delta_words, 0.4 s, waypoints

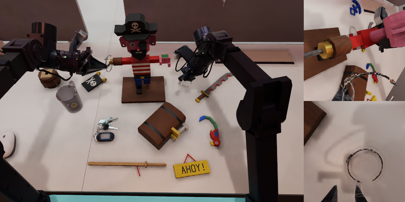R 138 628 519, -27 94 20, 76 8 65, 17. L -163 483 448, 79 53 31, 60 -77 -23, 2. Camera 690, -1 84 54, 100 1 0

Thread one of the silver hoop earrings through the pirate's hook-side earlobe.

R right 0 close 1 L right 8 up 5 away 27 tipnear 10 ccw 6 tipright 11 close 2
